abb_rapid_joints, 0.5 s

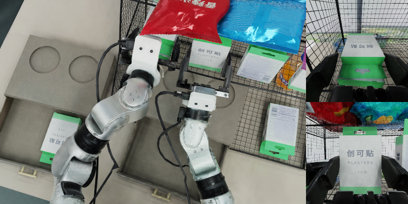R joints -58 2 19 25 5 -8 -31, 445 0 264, 89 4 45, 6 -100 -2, 71. L joints -71 34 -18 7 -61 47 41, 467 111 248, 98 -1 -19, -1 -100 -1, 81. Camera 73 16 934, 34 9 -94, 26 -97 0
T_ROB_R: MoveAbsJ [-57.6,1.5,19.3,25.0,5.5,-8.2,-31.2], vmax, fine, tool0;
T_ROB_R: g_MoveTo 71.4;
T_ROB_L: MoveAbsJ [-71.1,34.4,-17.8,6.7,-61.3,47.0,41.5], vmax, fine, tool0;
T_ROB_L: g_MoveTo 81.0;

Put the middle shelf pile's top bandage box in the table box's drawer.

T_ROB_R: g_MoveTo 65.7;
T_ROB_L: MoveAbsJ [-75.2,33.0,-20.0,15.7,-57.4,43.3,35.7], vmax, fine, tool0;
T_ROB_L: g_MoveTo 82.0;
